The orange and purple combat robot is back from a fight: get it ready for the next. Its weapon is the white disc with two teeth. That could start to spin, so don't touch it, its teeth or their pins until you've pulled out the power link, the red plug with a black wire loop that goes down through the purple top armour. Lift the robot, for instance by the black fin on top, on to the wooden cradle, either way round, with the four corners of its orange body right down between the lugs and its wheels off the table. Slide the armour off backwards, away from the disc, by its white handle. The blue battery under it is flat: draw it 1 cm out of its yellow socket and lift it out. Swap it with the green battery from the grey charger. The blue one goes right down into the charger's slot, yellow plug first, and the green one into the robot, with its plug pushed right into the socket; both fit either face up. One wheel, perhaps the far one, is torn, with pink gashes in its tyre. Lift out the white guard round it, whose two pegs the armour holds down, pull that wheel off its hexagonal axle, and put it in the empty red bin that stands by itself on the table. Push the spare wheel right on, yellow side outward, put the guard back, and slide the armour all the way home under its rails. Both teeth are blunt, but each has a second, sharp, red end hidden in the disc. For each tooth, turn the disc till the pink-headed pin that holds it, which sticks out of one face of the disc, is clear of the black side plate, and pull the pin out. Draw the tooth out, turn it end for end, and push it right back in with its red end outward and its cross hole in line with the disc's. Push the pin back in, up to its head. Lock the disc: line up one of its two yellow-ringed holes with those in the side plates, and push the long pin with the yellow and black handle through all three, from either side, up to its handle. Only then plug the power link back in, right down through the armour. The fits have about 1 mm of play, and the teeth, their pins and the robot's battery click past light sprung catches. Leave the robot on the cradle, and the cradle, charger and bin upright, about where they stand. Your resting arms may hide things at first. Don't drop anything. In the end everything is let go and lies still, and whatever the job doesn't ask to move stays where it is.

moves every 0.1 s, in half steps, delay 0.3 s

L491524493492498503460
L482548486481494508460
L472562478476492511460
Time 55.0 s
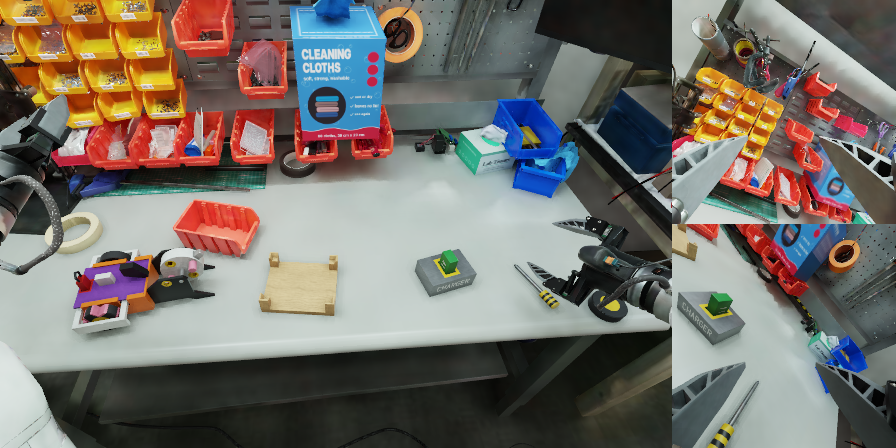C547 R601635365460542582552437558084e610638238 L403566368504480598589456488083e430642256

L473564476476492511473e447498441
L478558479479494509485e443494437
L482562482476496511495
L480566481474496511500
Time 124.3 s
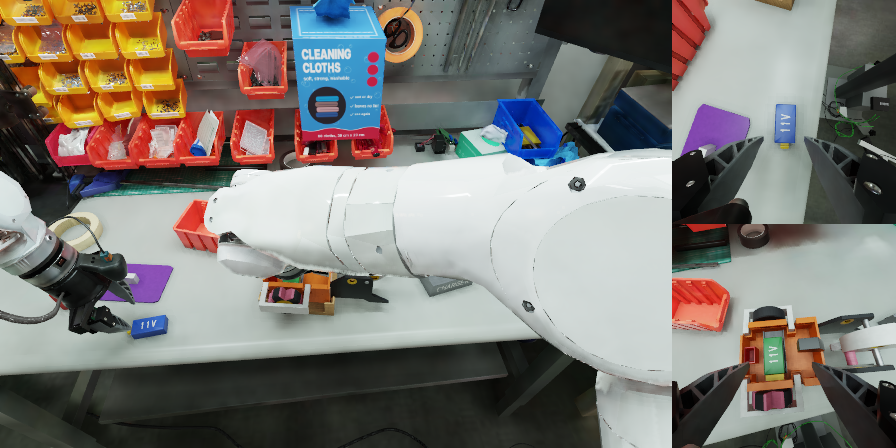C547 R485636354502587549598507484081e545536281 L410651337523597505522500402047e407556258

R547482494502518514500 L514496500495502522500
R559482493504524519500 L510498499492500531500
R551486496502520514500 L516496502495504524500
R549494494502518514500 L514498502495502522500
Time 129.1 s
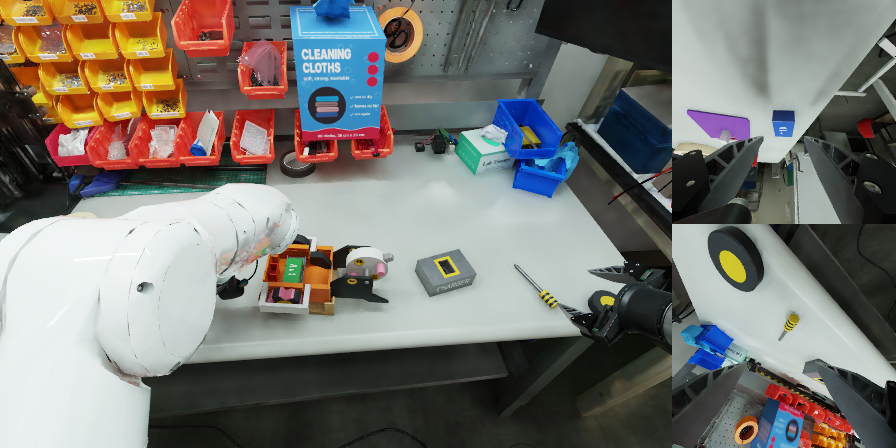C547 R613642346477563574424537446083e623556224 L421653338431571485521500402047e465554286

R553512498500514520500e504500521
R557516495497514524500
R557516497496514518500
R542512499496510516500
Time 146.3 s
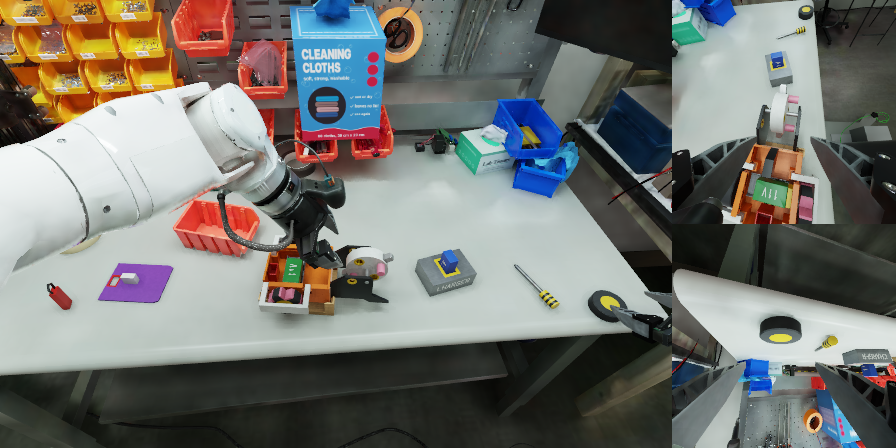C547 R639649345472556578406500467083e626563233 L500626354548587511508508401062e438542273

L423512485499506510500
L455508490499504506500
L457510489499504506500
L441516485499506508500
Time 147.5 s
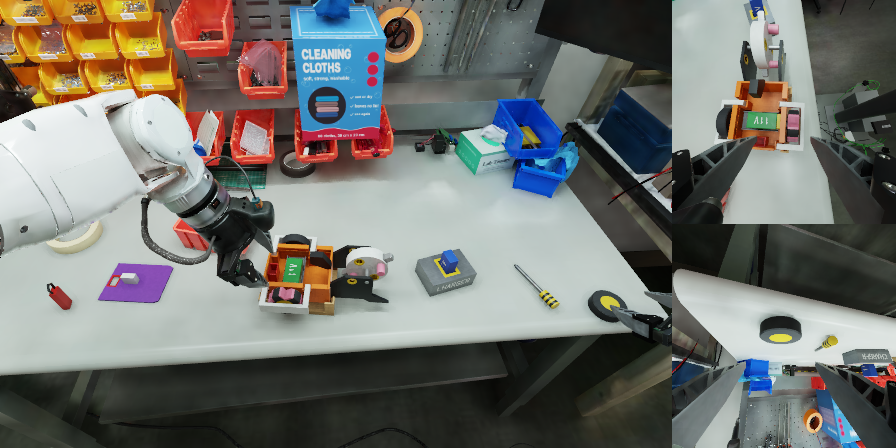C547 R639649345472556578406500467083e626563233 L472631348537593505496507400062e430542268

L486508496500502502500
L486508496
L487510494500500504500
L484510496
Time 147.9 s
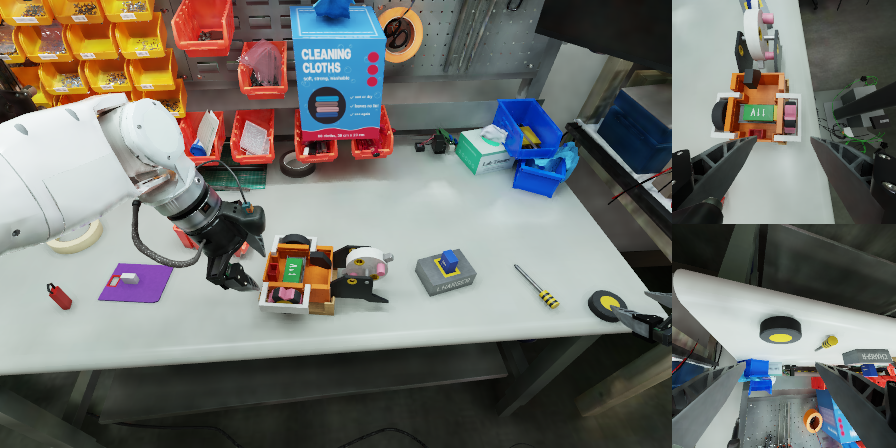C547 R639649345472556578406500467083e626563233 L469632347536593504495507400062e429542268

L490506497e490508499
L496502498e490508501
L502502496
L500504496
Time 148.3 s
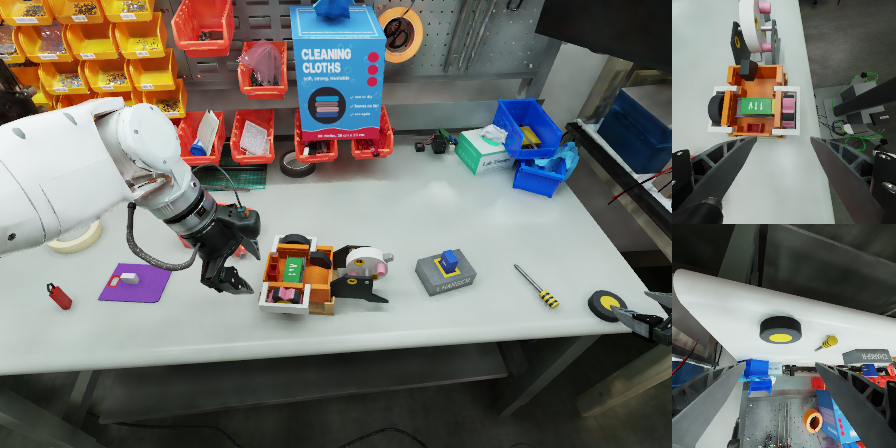C547 R639649345472556578406500467083e626563233 L466634346534594505495507400062e428542267

L498504498
L500504498
hold
hold
hold
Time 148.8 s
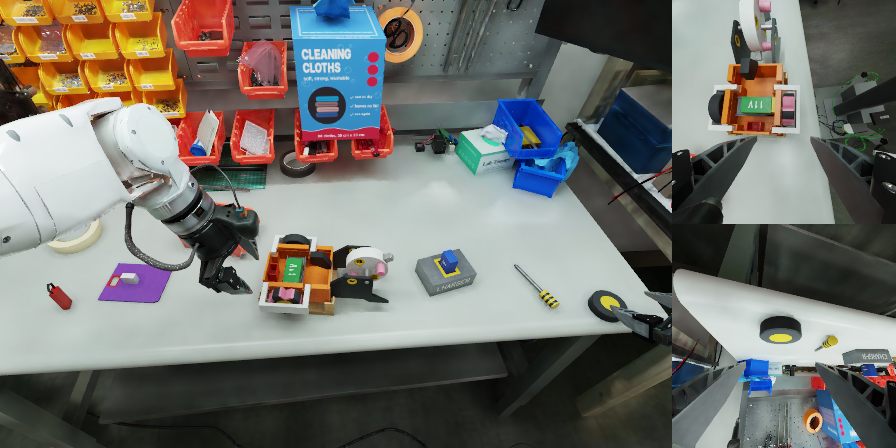C547 R639649345472556578406500467083e626563233 L466634346535594504495506400062e427543267

L504524500500502500500
L510542499
L511542495
L508534497
L508530501
L508526499
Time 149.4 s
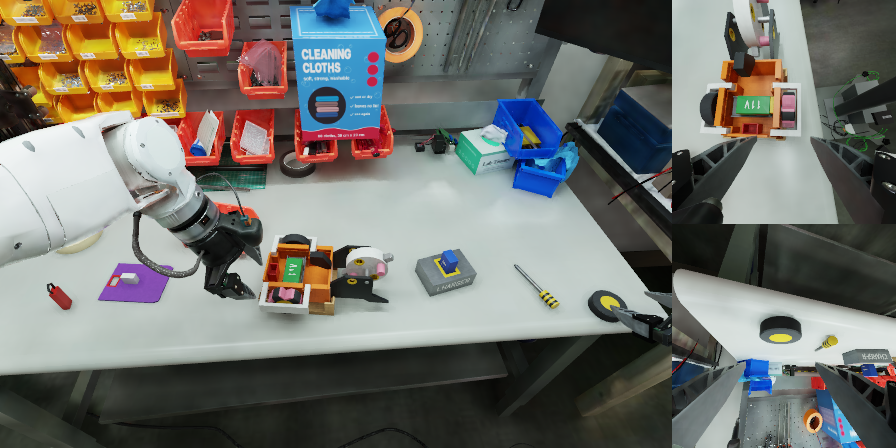C547 R639649345472556578406500467083e626563233 L468639346535594504494506400062e427545269

L506520499
L504514500
L506514501
L506514501
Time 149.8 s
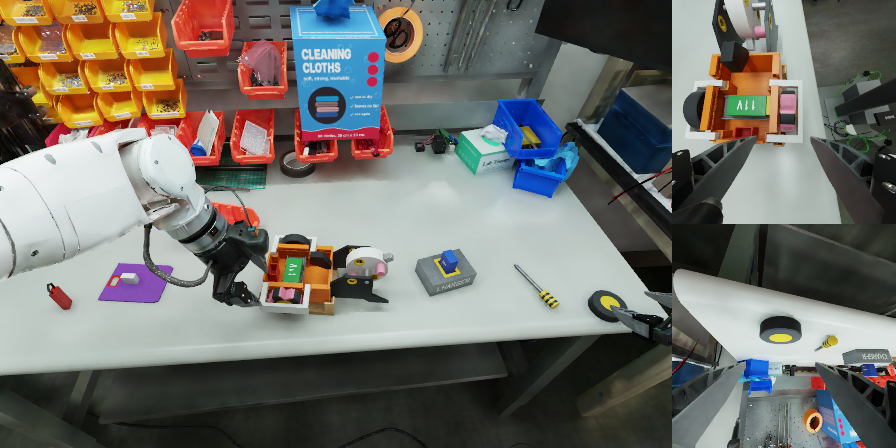C547 R639649345472556578406500467083e626563233 L469644346535594504494506400062e427546270

L506516501
L506516499
L504510499
L502504498500502502460
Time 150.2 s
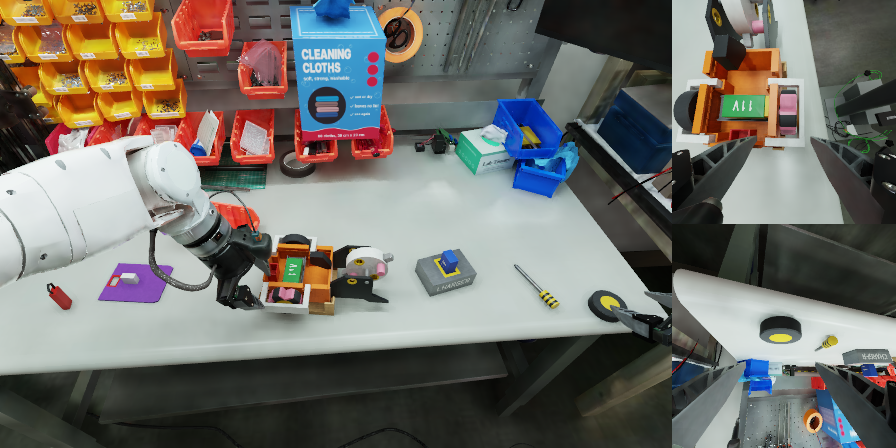C547 R639649345472556578406500467083e626563233 L470647346535594504494506400062e427547271

L502500500500502502460
L502500500500500500460
L502500500500500500460
L500500500500500500460
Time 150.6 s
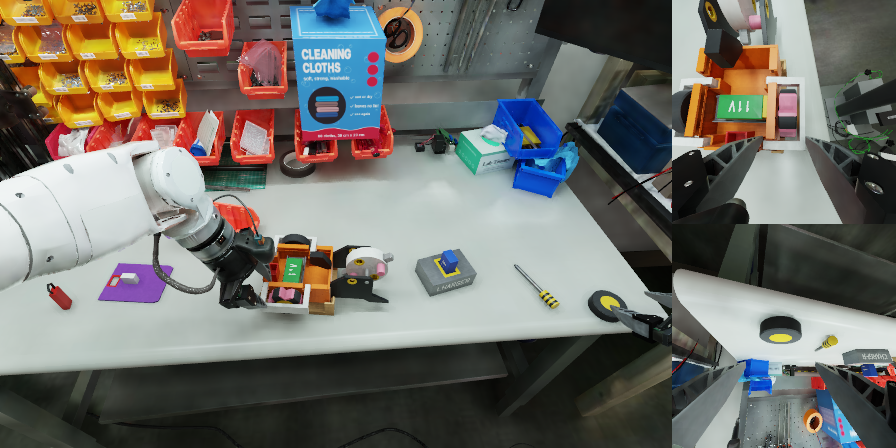C547 R639649345472556578406500467083e626563233 L470648346534594504494506400048e428547272

hold
hold
hold
hold
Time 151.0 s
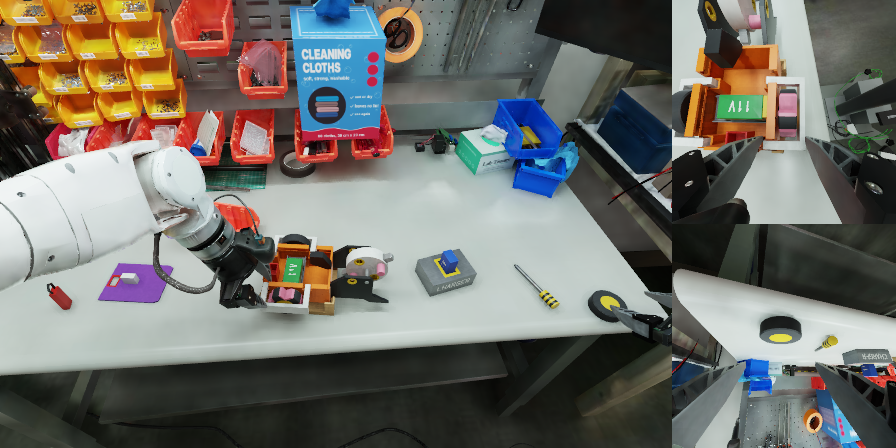C547 R639649345472556578406500467083e626563233 L470648346534594504494506400048e428547271

L500480500
L502458500
L502442500
L500440502
L477434503
L458430501500500500490
L435456502
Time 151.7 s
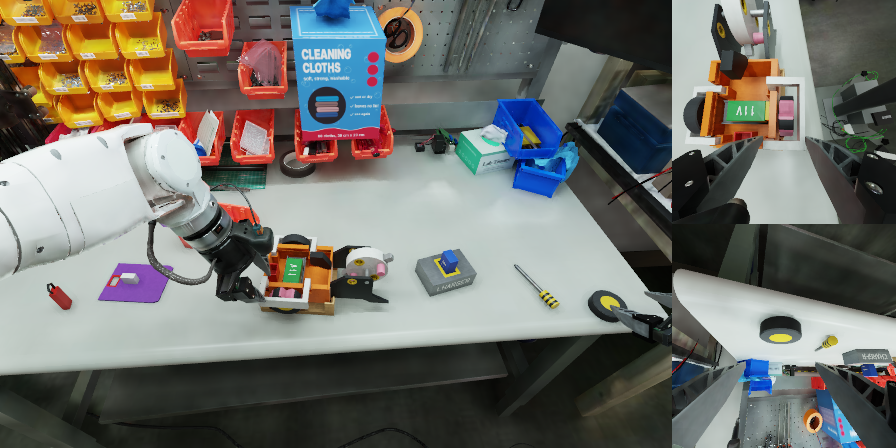C547 R639649345472556578406500467083e626563233 L470639346534594503493505400048e428545269

L423486501500498500490
L420502494496498500490
L424514497
L428526497
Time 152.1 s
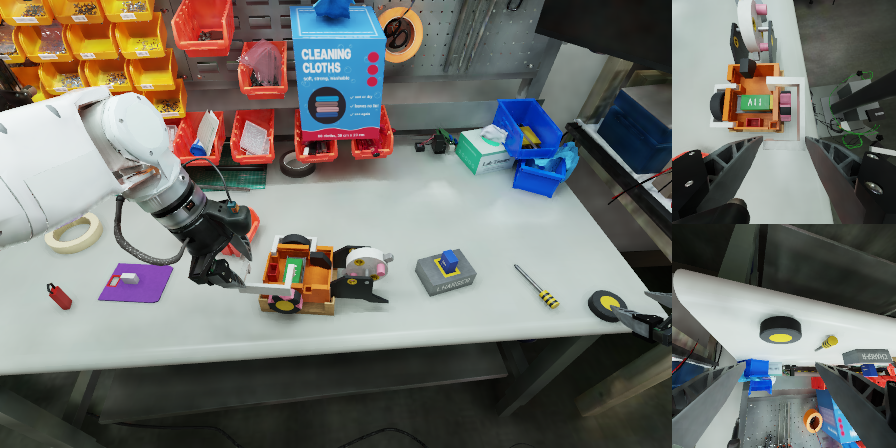C547 R639649345472556578406500467083e626563233 L460631345535594502493505400048e425543266

L428532493496498501490
L456520497
L460528499
L454540496
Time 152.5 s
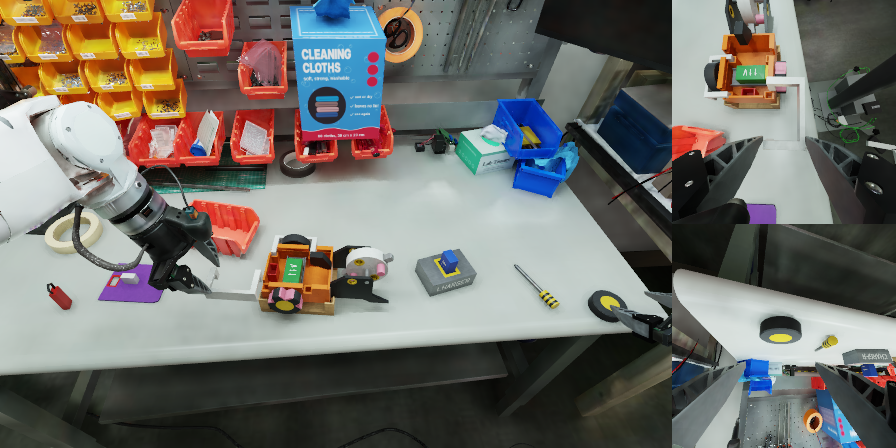C547 R639649345472556578406500467083e626563233 L446635343535594500493502400048e421547266

L440554495498498500490
L464532498
L476536499
L482542500498500500490
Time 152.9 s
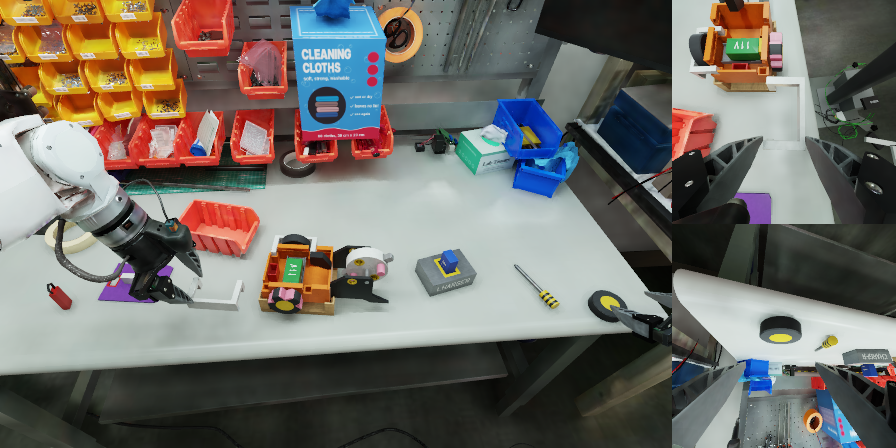C547 R639649345472556578406500467083e626563233 L438642343535594499493502400048e418551267

L480548496
L484536498
L490530501
L494526501
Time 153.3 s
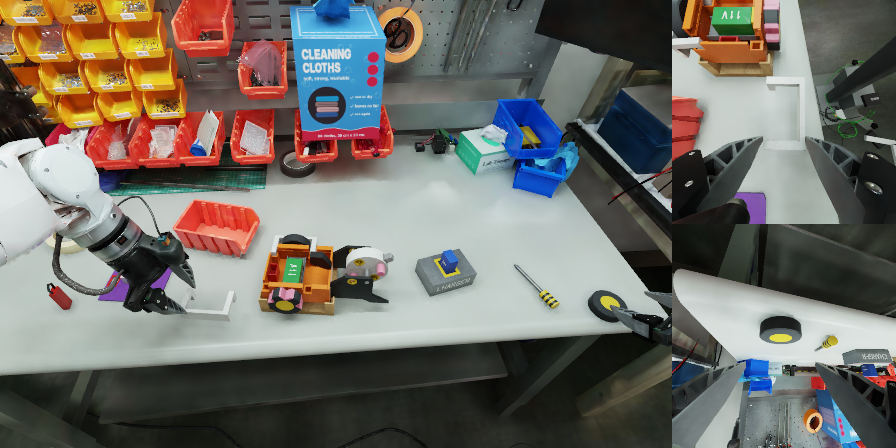C547 R639649345472556578406500467083e626563233 L434650342535594497493500400048e417555269

L494522501
L496516500
L496514500e507500507
L496514500e507500507
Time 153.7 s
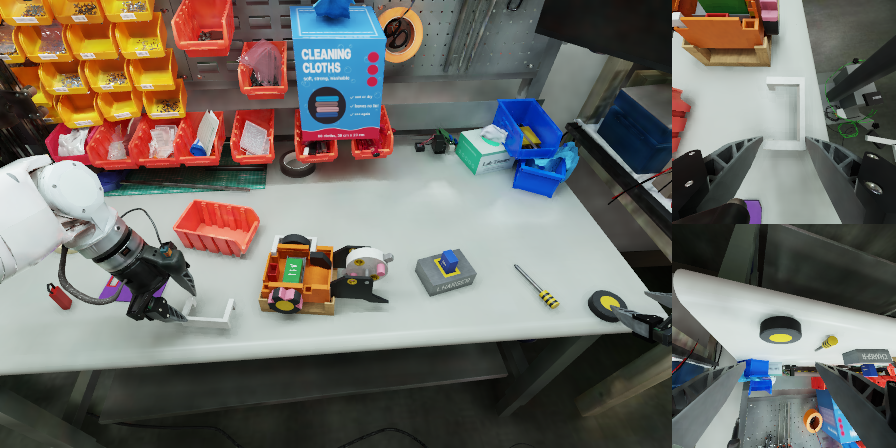C547 R639649345472556578406500467083e626563233 L433655342535594497493500400048e417557270

L496516500
L498514502
L498508502
hold
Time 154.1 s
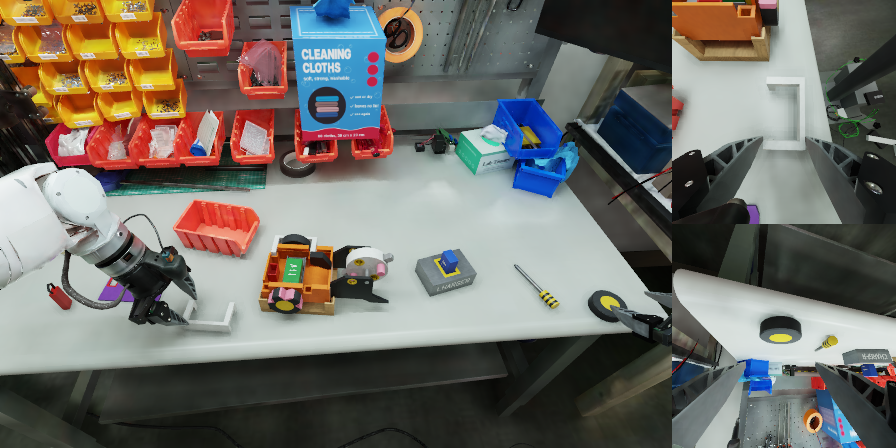C547 R639649345472556578406500467083e626563233 L433658342535594498493500400048e417558271

hold
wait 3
L498500500500500500514
L500500500500500500514
L500500500500500500513
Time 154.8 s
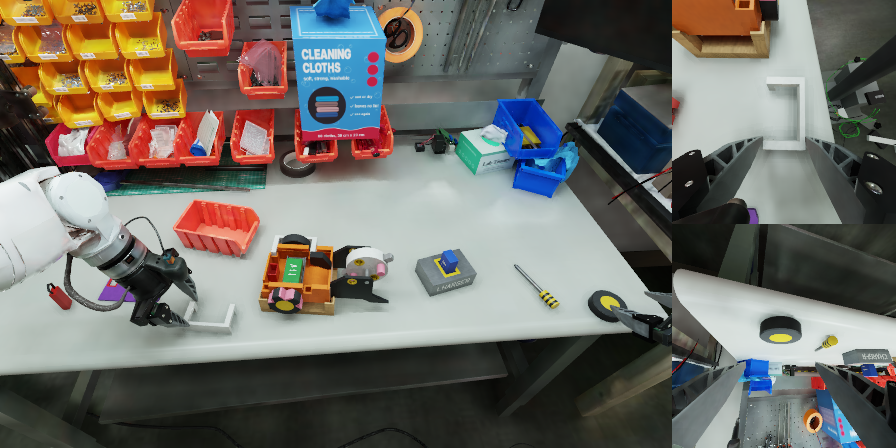C547 R639649345472556578406500467083e626563233 L433659342535594498493500400048e417558271

hold
hold
hold
hold
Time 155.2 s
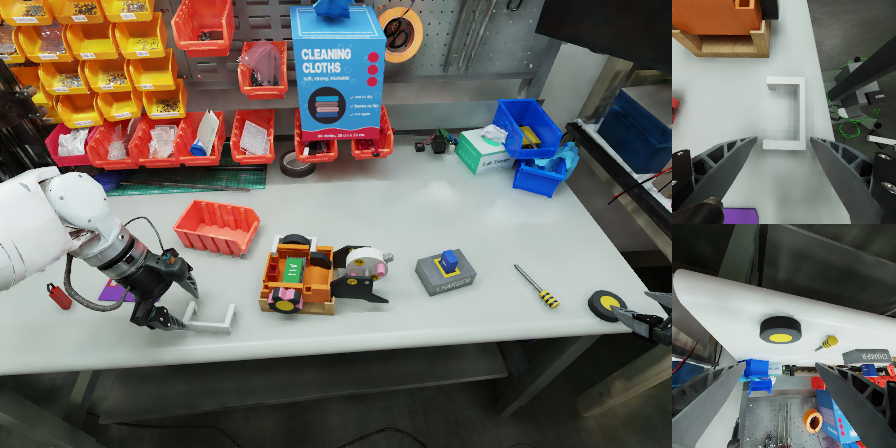C547 R639649345472556578406500467083e626563233 L433659343535594498493500400061e417558271

L490474499
L482448500
L487438506504486500517
L497444506506472503517
L519460496506466501510
L533472494508466499500
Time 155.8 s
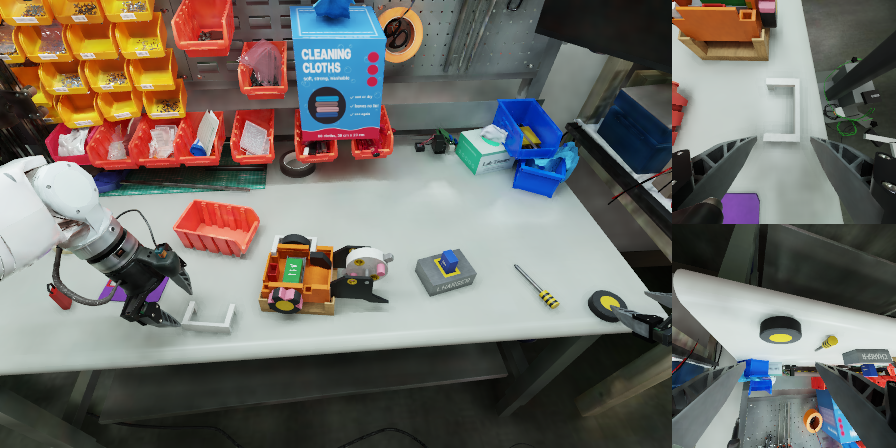C547 R639649345472556578406500467083e626563233 L430652343534594499497500400069e417555268

L542482489508466499500
L544486489506464499500
L546488487507464495500
L546490489509466495500
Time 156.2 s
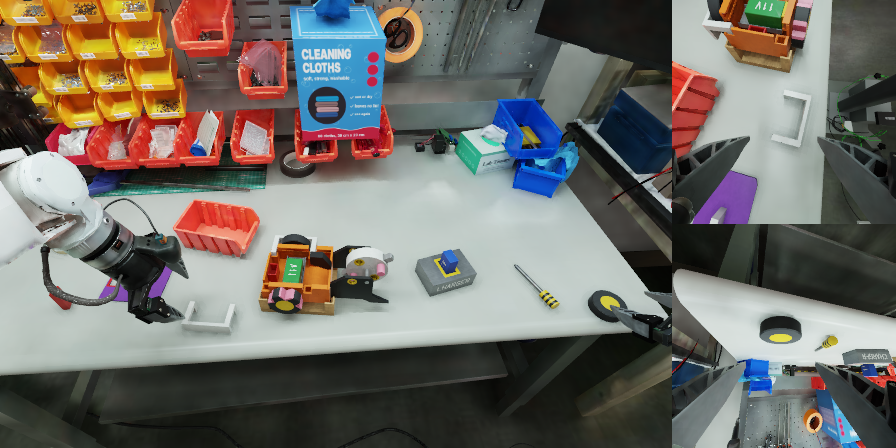C547 R639649345472556578406500467083e626563233 L435646343531594513523506403078e414547259

L546492489509466495500
L548492488507466493500
L548492490509466491500
L548492490509466491500e472516466
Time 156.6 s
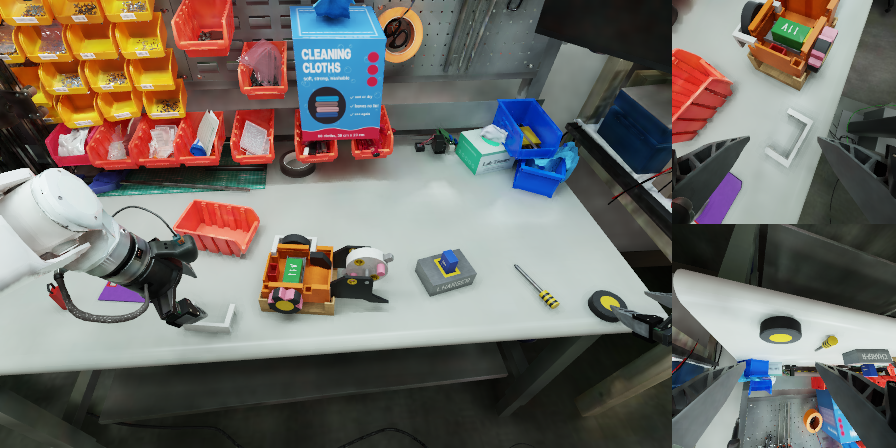C547 R639649345472556578406500467083e626563233 L443644342528592527549511413078e412543250

L550494488509468489500e471520472
L552494490510468487500
L550496490510468487500
L550496490510468487500
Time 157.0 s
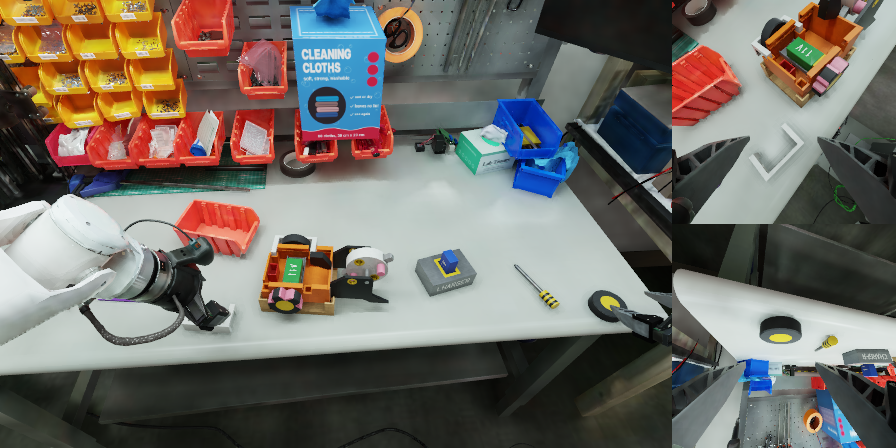C547 R639649345472556578406500467083e626563233 L451643341525588540570512430078e408544244

L550496490510468487500
L548496488510470487500
L546498487510470485500
L546500487512470483500
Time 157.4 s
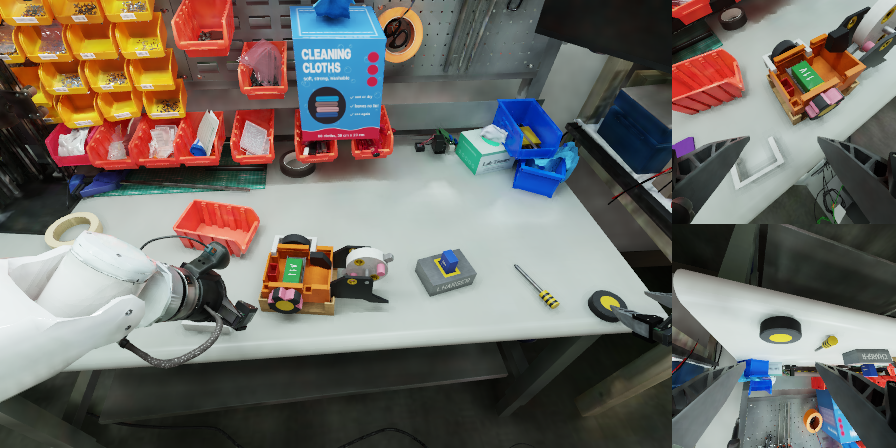C547 R639649345472556578406500467083e626563233 L460642340520582553587510451078e405546242

L546500487512472483500
L544502485508476485500
L532502488505484491500
L525502491505488493500
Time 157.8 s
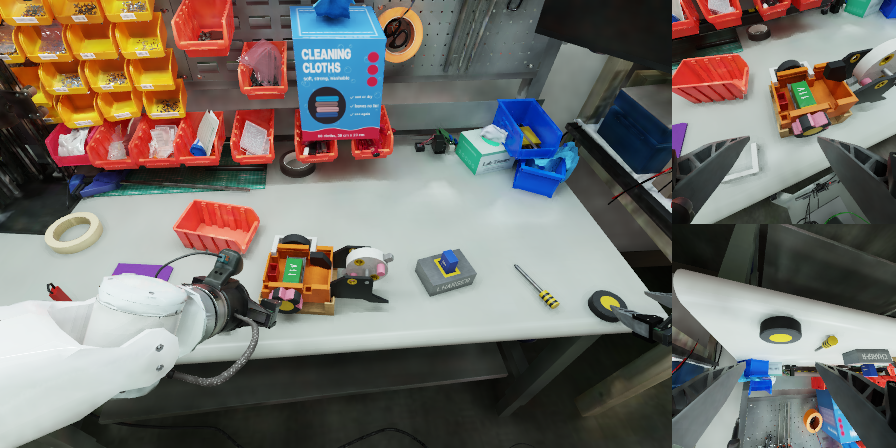C547 R639649345472556578406500467083e626563233 L468640339516575565596502473078e406547244

L523500493505488491500e502508518
L521502493503490492500e502510518
L519502494503490492500
L517500496503492494500
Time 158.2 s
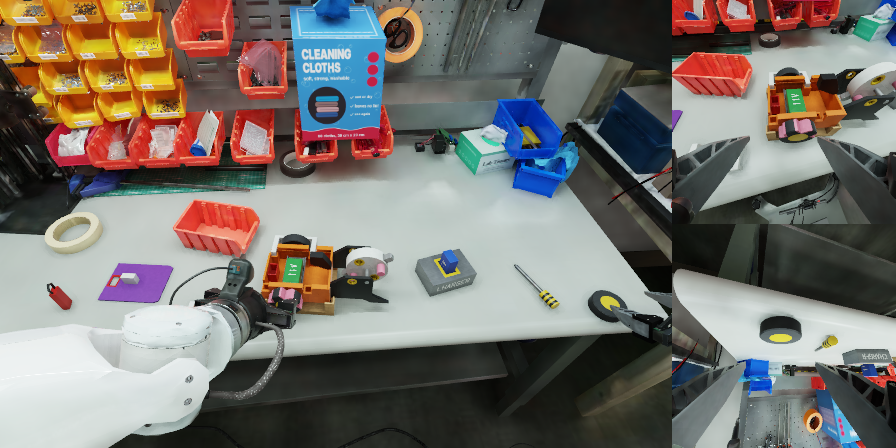C547 R639649345472556578406500467083e626563233 L473640338513570570599497484078e408547248

L517502494503492494500
L517500494505492493500
L513502492503494494500
L507502495
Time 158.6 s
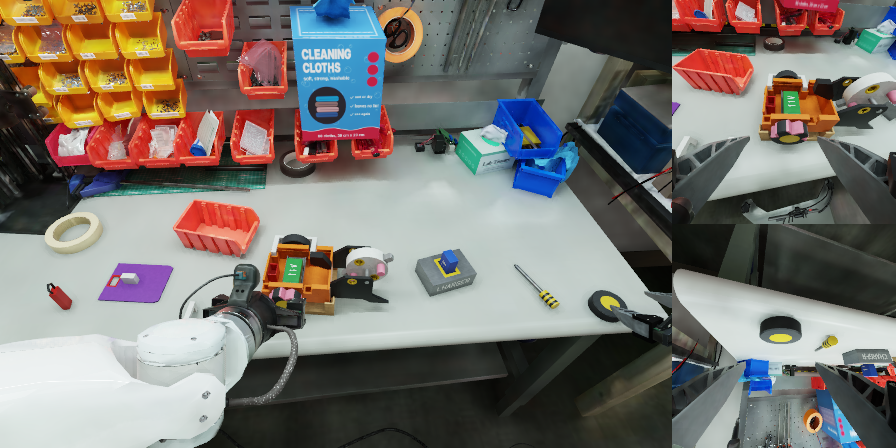C547 R639649345472556578406500467083e626563233 L476640338511568573599492492078e409548252

L504502499
hold
hold
hold
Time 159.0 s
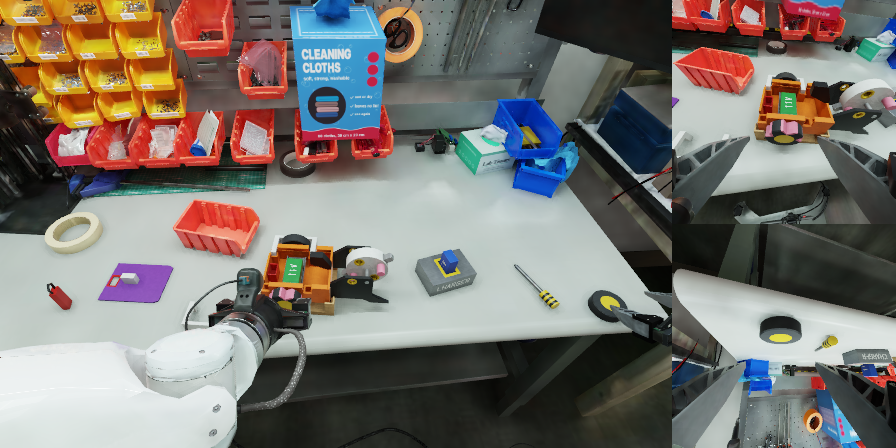C547 R639649345472556578406500467083e626563233 L478640337511566574599490494078e410548254

hold
L503520512
L504536521
L502538518
L502530516
L502526516
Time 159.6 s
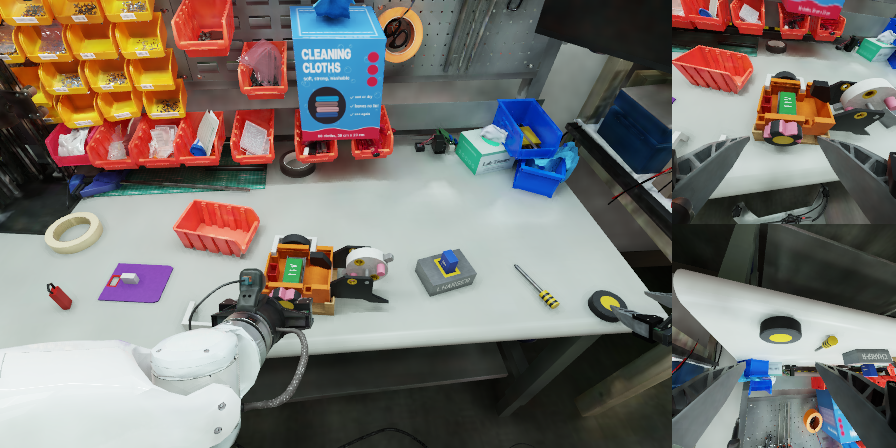C547 R639649345472556578406500467083e626563233 L478642339511566574599490494078e411548256

L502522514
L501518512
L501512508
L501512508
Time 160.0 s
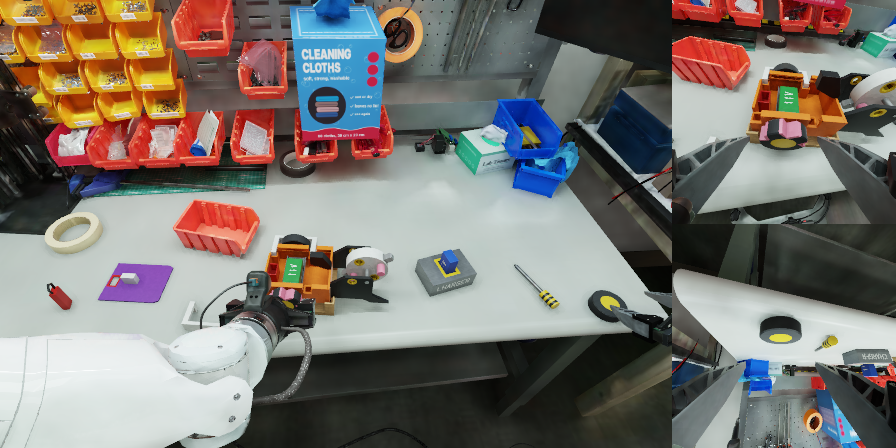C547 R639649345472556578406500467083e626563233 L479648342511566574599490494078e414551262

L503512508
L501512508
L501512508
L501508506
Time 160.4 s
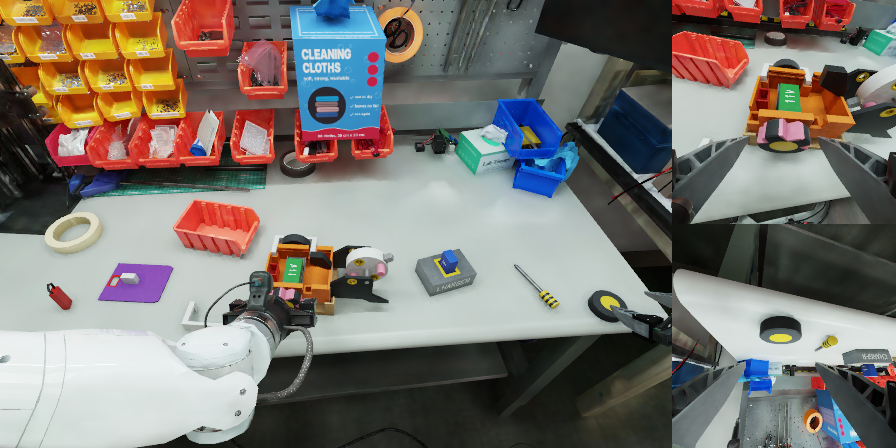C547 R639649345472556578406500467083e626563233 L479651344511567574599490494078e415552264

L500504502500500500460
L500500502500500500460
L500500502500500500460
L500500500500502500460
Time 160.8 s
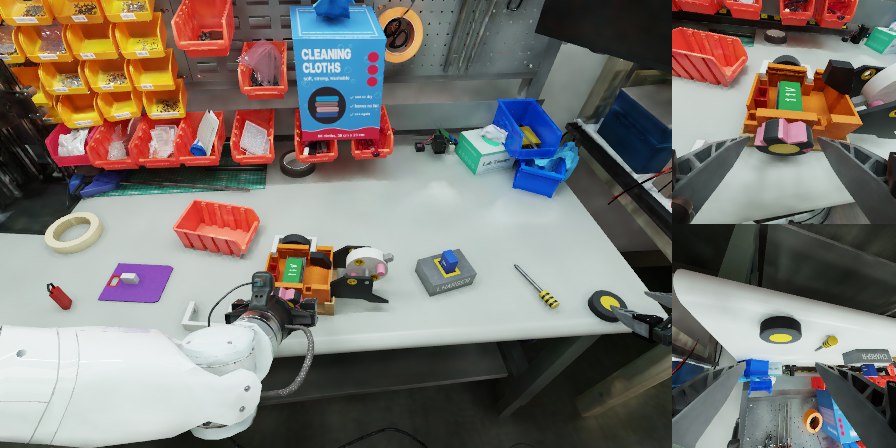C547 R639649345472556578406500467083e626563233 L479652345511567574599490494065e416553265

L502500500500502500460
L502500500500500500460
hold
hold
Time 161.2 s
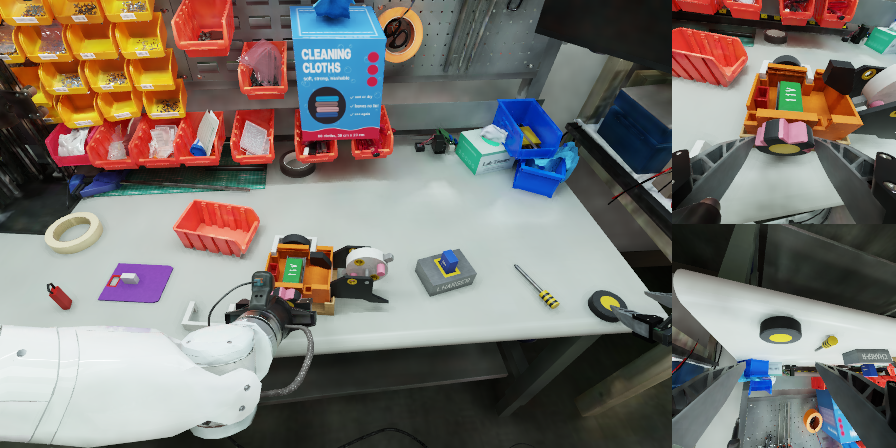C547 R639649345472556578406500467083e626563233 L479652345511567574599490494063e416553265

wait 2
L499500488
L499500476
L498500468
L498500468
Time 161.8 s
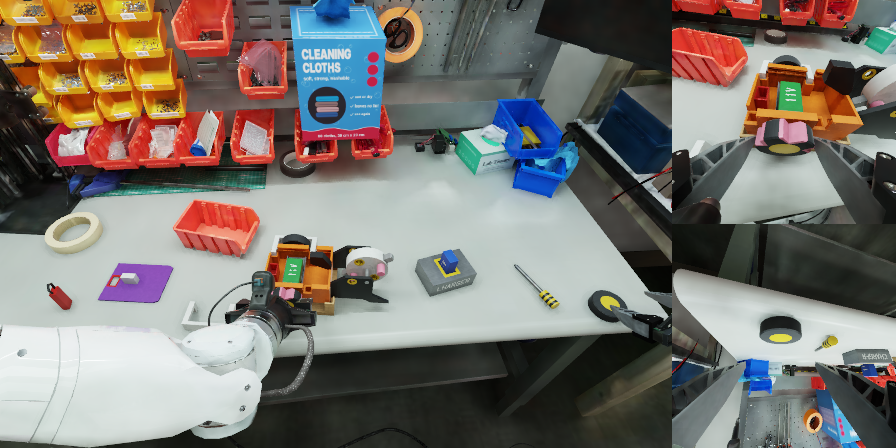C547 R639649345472556578406500467083e626563233 L479652345511566574599490494063e415552265

L481480477
L461460487
L460426499498500502490
L468402502494502503490
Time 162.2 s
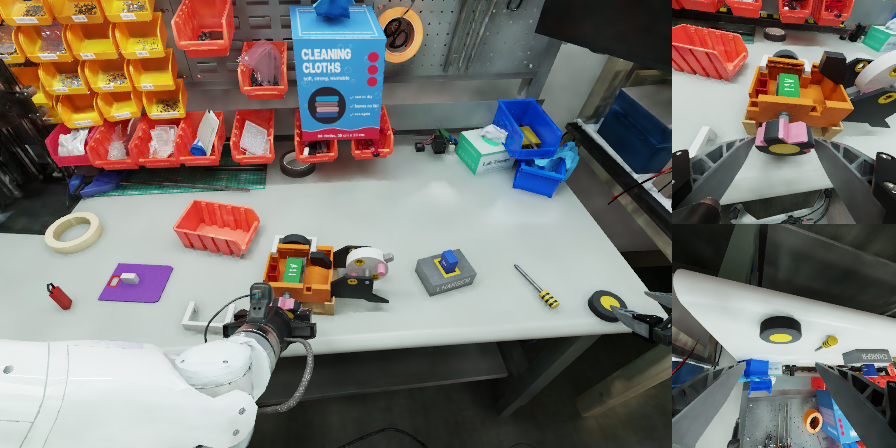C547 R639649345472556578406500467083e626563233 L478652339512567573599490493063e413551260

L469384524496504503490
L463386542498504504490
L457416555498502502490
L458444559498502502490
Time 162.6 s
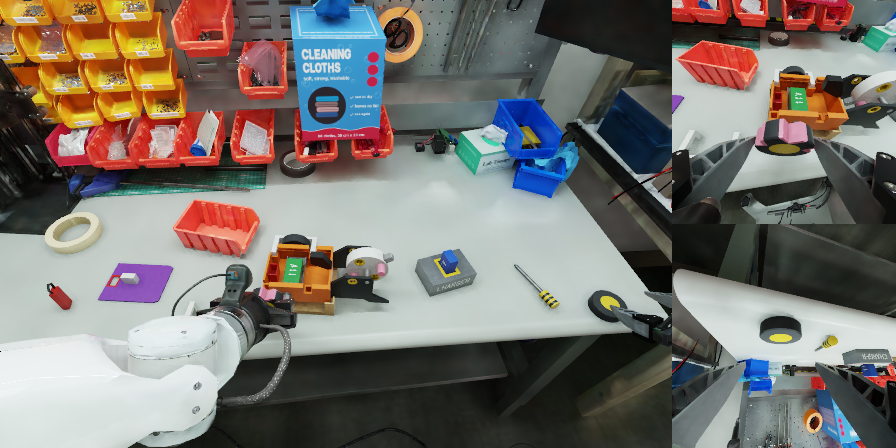C547 R639649345472556578406500467083e626563233 L471636338512572569599492491063e407548248

L455462557496500503490
L471474537
L473486541498500502490e502504514
L468494550494504503490e505506525
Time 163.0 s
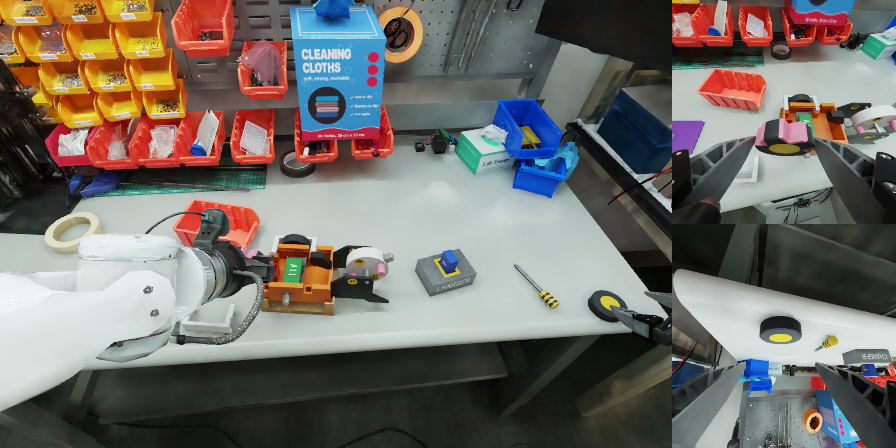C547 R639649345472556578406500467083e626563233 L464624349512574566599494488063e406546243

L456488565496502503490
L471492541
L471498541498500502490
L467502552494502503490
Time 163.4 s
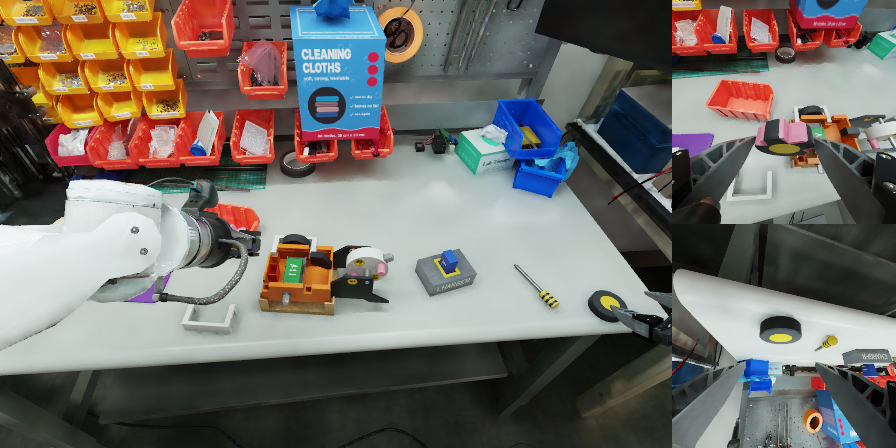C547 R639649345472556578406500467083e626563233 L458621358512577563599496486063e408546247

L455498567494502503490
L471498543
L471502543498500502490
L469508553496502503490
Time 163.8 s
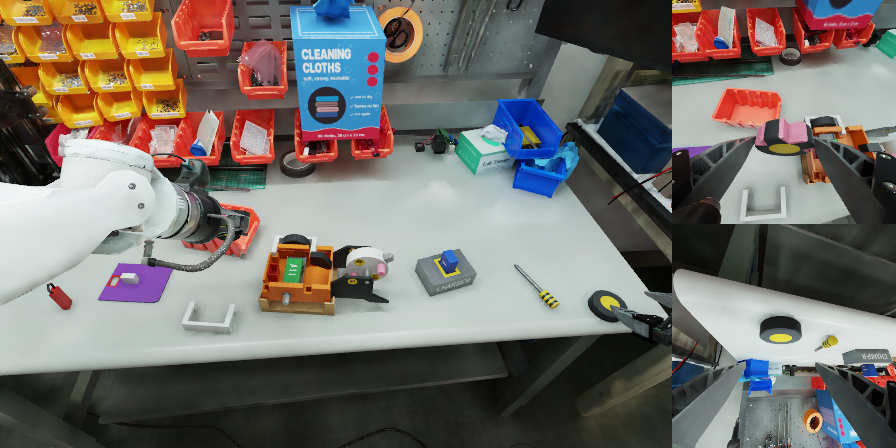C547 R639649345472556578406500467083e626563233 L452621368513579560599496484063e411546253

L458510565495502505490
L473506541
L473510541498500502490
L471518553496502501490
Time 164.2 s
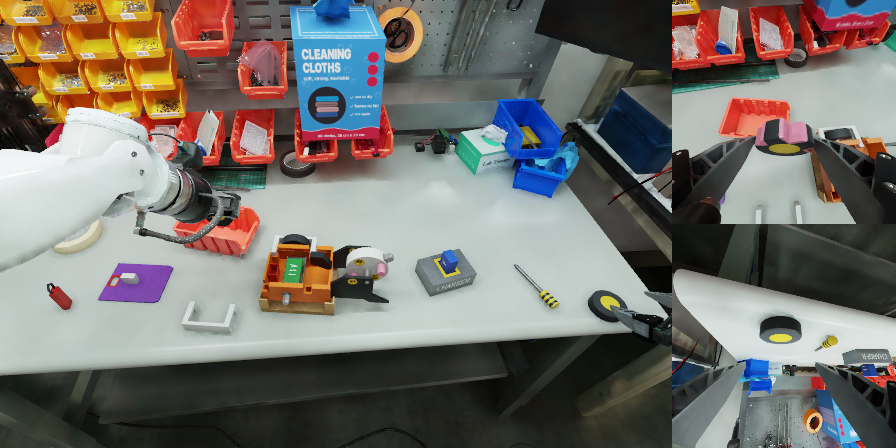C547 R639649345472556578406500467083e626563233 L446623378512581557598498482063e415548260

L460524564494502503490
L473514539e536510539
L476524535498500504490e534514534
L473542539495502505490
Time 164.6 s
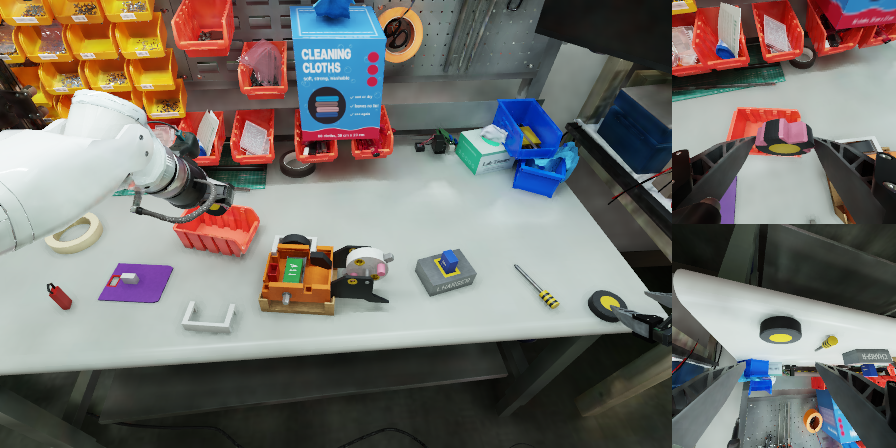C547 R639649345472556578406500467083e626563233 L441626387513583554598498480063e421552269

L466556544493502505490
L476564531
L484570518
L491554505
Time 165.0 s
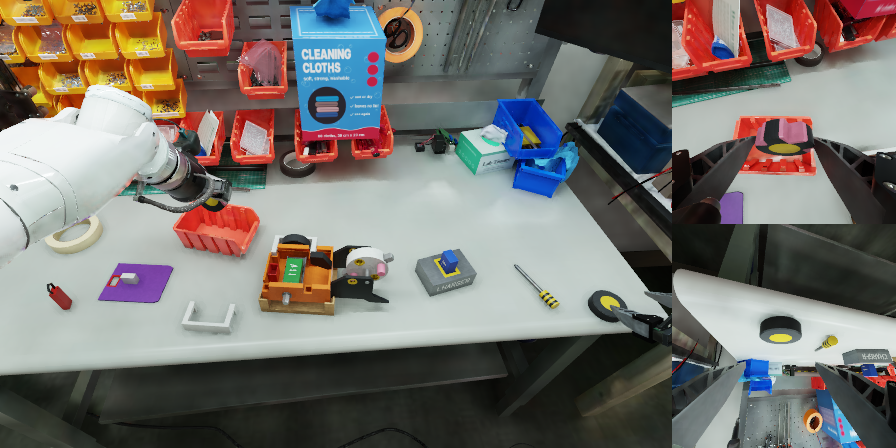C547 R639649345472556578406500467083e626563233 L438633395513585551597499478063e427557278

L496544503e512516514
L497540506e515514512
L494546499
L492536499
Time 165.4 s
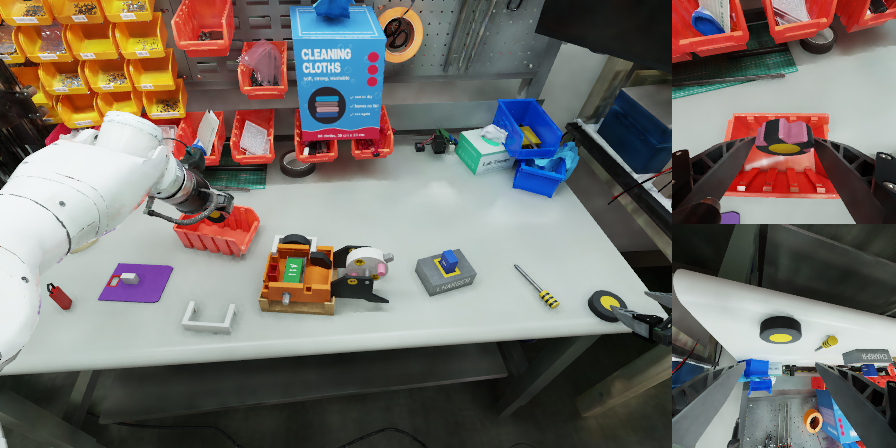C547 R639649345472556578406500467083e626563233 L437644398512585551598499478063e430564282

L496528501
L498522504
L498518502
L498514502
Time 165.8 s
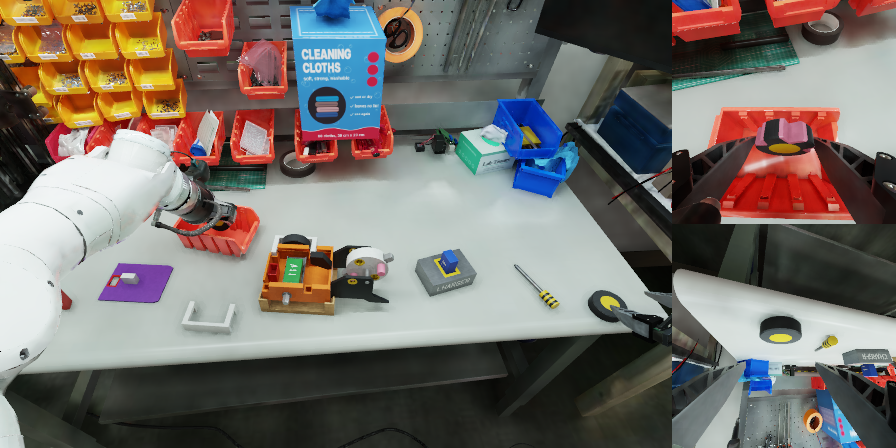C547 R639649345472556578406500467083e626563233 L436651398512585551598499478063e431567284

L496512501
L496514501
L496514501
L498510500e511502505
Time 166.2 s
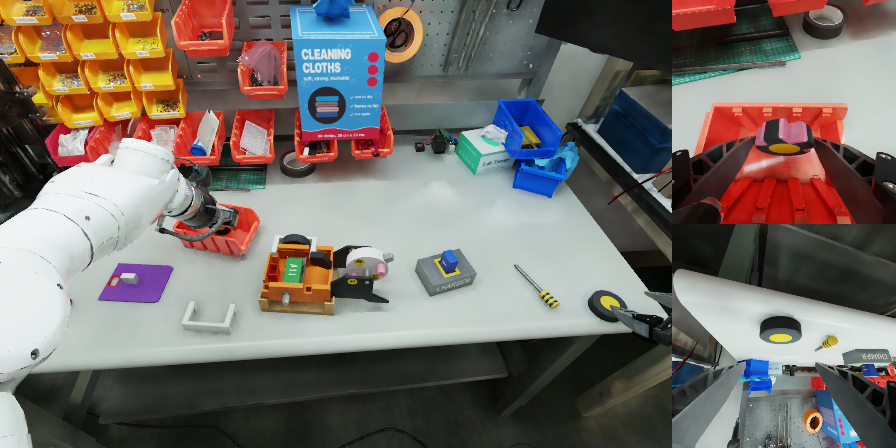C547 R639649345472556578406500467083e626563233 L436655398512585551598499478063e431568285

L498502502e511498505
L494498499
L494496501
L496498501
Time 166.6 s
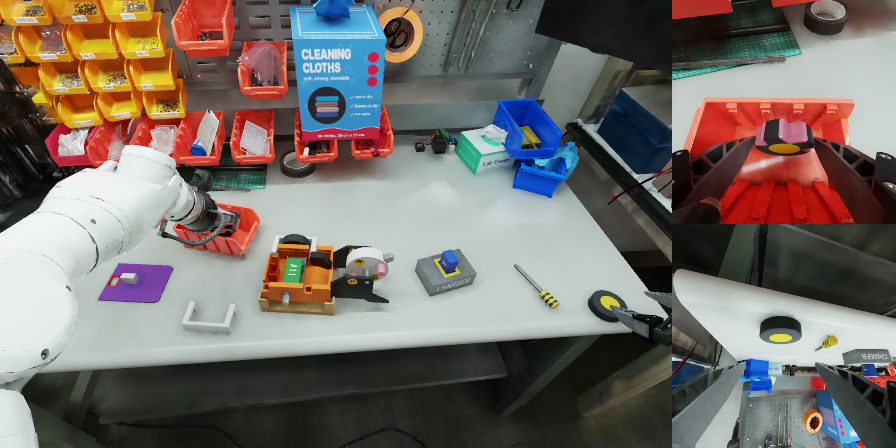C547 R639649345472556578406500467083e626563233 L437657398512585551598499478063e432569285

L496498501
L496498501
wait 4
L500500500498500500514
L500500500498500500510
L502502498500502502508
L502504496
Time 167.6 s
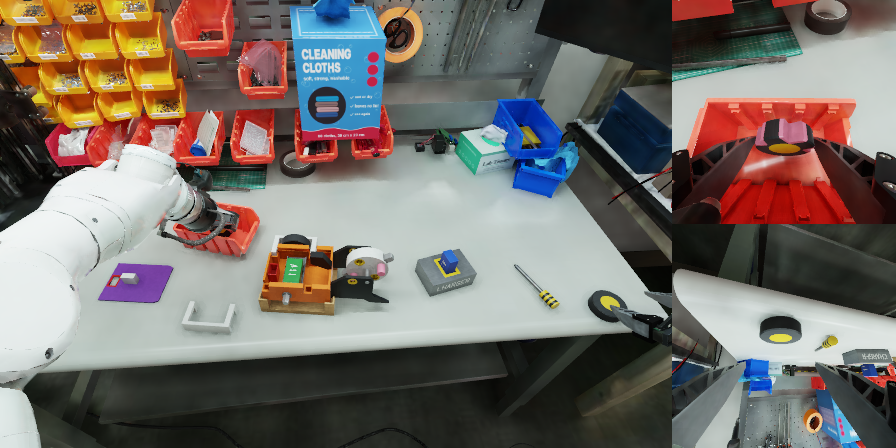C547 R639649345472556578406500467083e626563233 L436656398511585551598500479063e432569285

hold
hold
R497526510 L498474498
R494546517 L499456496
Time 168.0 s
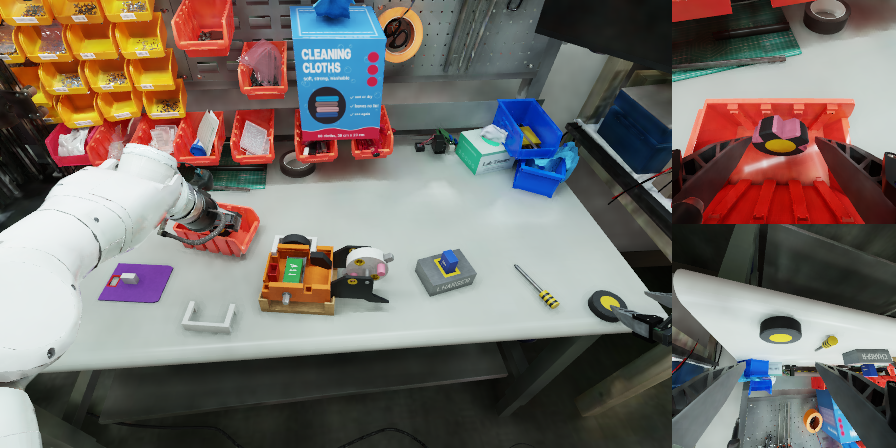C547 R639649345472556578406500467083e627563233 L436657398511586550598500478072e433568285

R492540513 L500458500
R497526510 L500468498
R499522510 L500470496
R495524509e502512518 L500468498
